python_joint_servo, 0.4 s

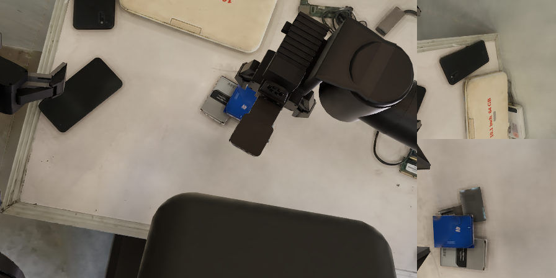R joints -57 -33 77 -109 33 2 93, 372 -42 74, 5 -1 -100, 32 95 1, 88. L joints 22 9 25 -151 -12 71 -51, 359 335 130, 78 -22 -58, -26 -97 2, 107. Camera 126 47 853, 20 0 -98, 18 -98 3
right.servo_j([-0.995, -0.569, 1.339, -1.908, 0.569, 0.029, 1.630])
right.gripper.move(0.088)
left.servo_j([0.390, 0.158, 0.441, -2.627, -0.214, 1.231, -0.882])
left.gripper.move(0.107)

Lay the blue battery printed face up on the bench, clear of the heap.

right.servo_j([-1.064, -0.450, 1.414, -1.730, 0.479, -0.013, 1.627])
